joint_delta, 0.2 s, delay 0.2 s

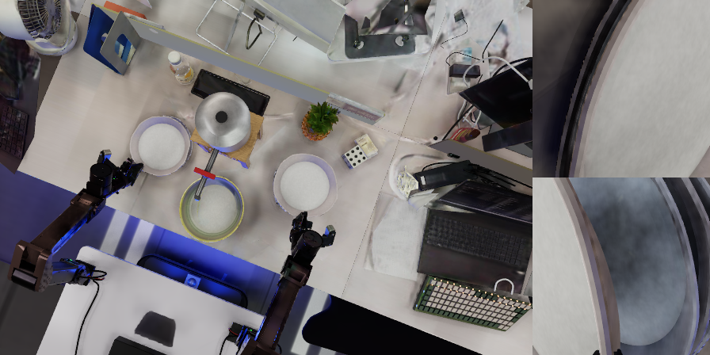R joints -7 94 60 -12 -14 76, 441 -307 109, 67 17 -72, -70 -16 -69, 3. L joints -1 94 43 6 14 -75, 399 245 41, 64 -26 -72, 67 -27 70, 3. Camera 426 -190 1514, 6 2 -100, 36 -93 0

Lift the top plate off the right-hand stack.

R500500500500500500497 L500526488541500500497
